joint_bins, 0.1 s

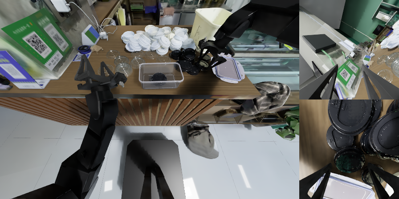R joints -89 38 95 -53 -61 82 47, 633 -283 32, -4 18 -98, 99 13 -2, 92. L joints -5 -14 -17 130 -69 9 -35, 471 214 157, 85 23 46, 52 -38 -77, 60. Torso joints 15. Base. Camera 219 27 338, 50 1 -87, 0 -100 -1

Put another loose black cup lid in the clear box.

128 128 128 128 130 128 127 238 128 128 128 128 128 128 128 153 128 128 128 128
